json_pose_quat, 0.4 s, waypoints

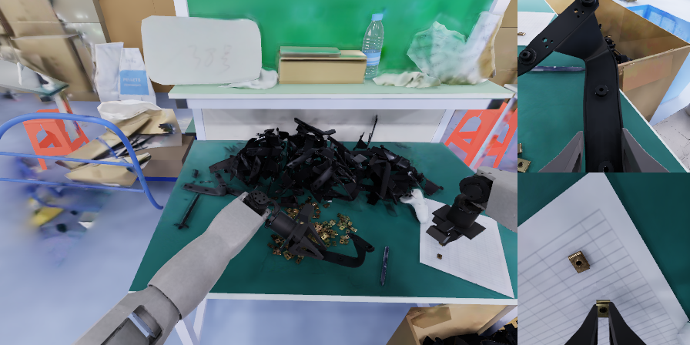R 614 -474 30, 0 -2 -100, 88 48 -1, 9. L 557 -102 64, -49 -81 -33, -86 50 4, 30. Base. Camera 155 61 634, 79 0 -61, 0 -100 0
{"right": {"position": [0.614, -0.474, 0.030], "rotation": [0.003, 0.511, 0.860, -0.010], "gripper": 0.009}, "left": {"position": [0.557, -0.102, 0.064], "rotation": [0.510, 0.417, -0.701, 0.273], "gripper": 0.030}, "base": [0.000, 0.000, 0.000]}

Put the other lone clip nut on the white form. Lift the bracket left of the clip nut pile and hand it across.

{"right": {"position": [0.616, -0.472, 0.020], "gripper": 0.019}, "left": {"position": [0.555, -0.102, 0.058], "gripper": 0.024}}
